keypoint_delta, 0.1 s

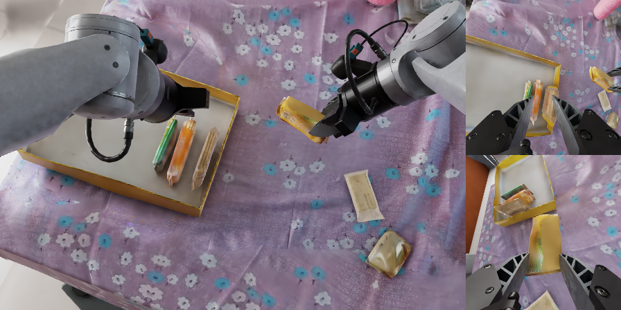R 169 768 379, -56 83 -5, 44 35 83, 39. L -52 718 368, 25 93 28, 97 -23 -11, 31. Camera 859, 4 92 39, 100 -4 0

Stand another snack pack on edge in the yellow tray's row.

R479491493485489514490494497 L496496496519487509521498502
